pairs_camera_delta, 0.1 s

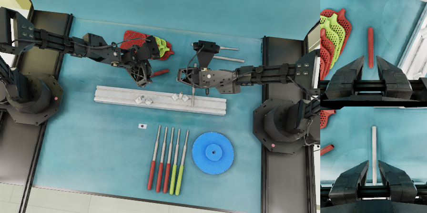R 134 -110 914, 0 -13 99, 99 13 2, 18. L -37 -138 924, 51 9 85, 31 91 -28, 20. Camera 897, 1 -29 -96

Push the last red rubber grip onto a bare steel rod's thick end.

R: position x=+1 y=-1 z=+2 rotation rx=-0.1 ry=+0.3 rz=+0.0 grip=-1 | L: rotation rx=+0.0 ry=-0.1 rz=+0.0 grip=-1
